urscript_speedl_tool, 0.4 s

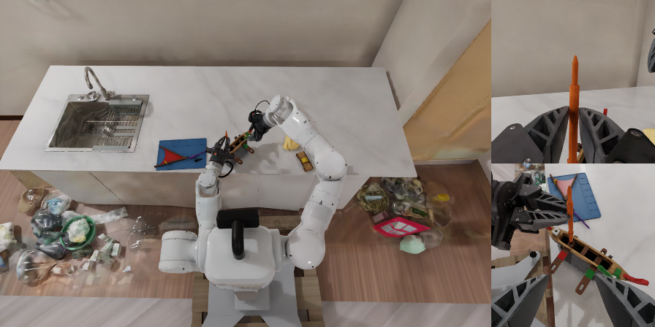R -2 1067 744, -54 84 9, 16 -1 99, 49. L -115 1114 752, 28 1 96, 96 2 -28, 9. Camera 1351, -2 88 48, 100 2 0

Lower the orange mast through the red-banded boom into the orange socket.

speedl(in_tool([0.000, 0.000, 0.000, 0.00, 0.00, 0.00]), a=5) # right
rq_move(89) # right
speedl(in_tool([-0.029, 0.000, 0.000, 0.00, 0.00, 0.00]), a=5) # left
rq_move(255) # left
